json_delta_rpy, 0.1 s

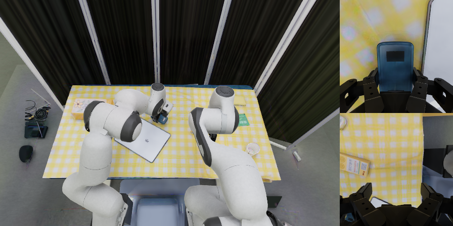R 323 -251 303, -3 -1 -100, -100 1 3, 85. L 554 25 35, 0 0 -100, -90 44 0, 52. Camera -152 -47 1243, 53 0 -85, 4 -100 2

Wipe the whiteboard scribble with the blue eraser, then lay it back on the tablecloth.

{"left": {"position": {"x": 0.6, "y": -0.3, "z": -2.7}, "grip": 0.14}}
